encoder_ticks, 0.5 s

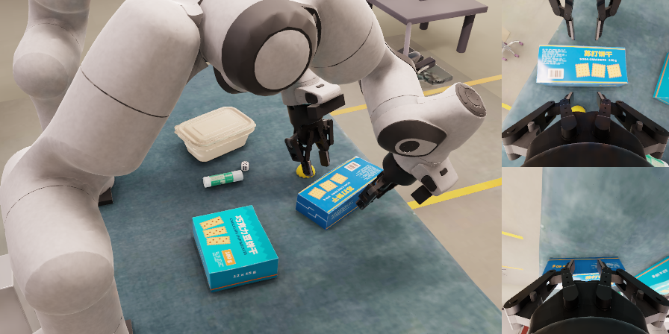R joints 9 36 4 -103 29 127 12, 586 -38 60, -21 38 -90, -90 -43 3, 48. L joints -10 19 -5 -135 -52 161 52, 518 100 60, 14 -34 -93, -90 -44 2, 48. Camera 91 -769 783, 24 76 -61, 96 -29 1
2150,2456,2092,876,2374,3498,2188,48,1934,2267,1986,512,1459,3876,2642,48

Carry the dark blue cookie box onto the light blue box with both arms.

2155,2478,2115,870,2384,3545,2184,48,1932,2327,1962,560,1441,3912,2658,48
